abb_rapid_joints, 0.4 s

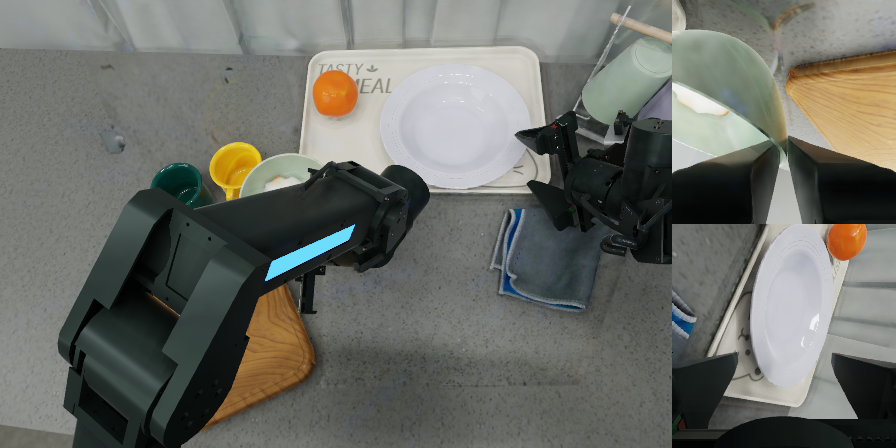R joints -1 131 66 27 -33 66, 512 -170 91, 64 53 -56, 45 33 83, 80. L joints -32 135 88 -52 -47 -130, 391 157 99, 26 68 -69, -95 7 -29, 5. Camera 144 2 734, 39 12 -91, 5 -99 -11
T_ROB_R: MoveAbsJ [-1.2,131.0,65.9,26.7,-32.5,65.6], vmax, fine, tool0;
T_ROB_R: g_MoveTo 79.6;
T_ROB_L: MoveAbsJ [-32.1,134.6,88.0,-52.0,-46.8,-130.0], vmax, fine, tool0;
T_ROB_L: g_MoveTo 4.8;

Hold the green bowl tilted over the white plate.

T_ROB_R: g_MoveTo 80.2;
T_ROB_L: MoveAbsJ [-32.1,134.0,87.7,-51.8,-47.0,-130.0], vmax, fine, tool0;
T_ROB_L: g_MoveTo 0.0;
